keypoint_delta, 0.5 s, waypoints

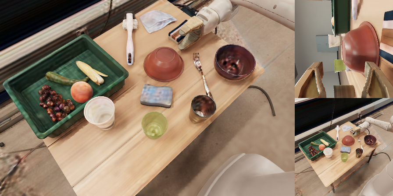R 126 542 520, -73 16 -67, 12 99 11, 99. Camera 618, -1 89 45, 100 1 0

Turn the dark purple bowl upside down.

R518501517499496499500505500
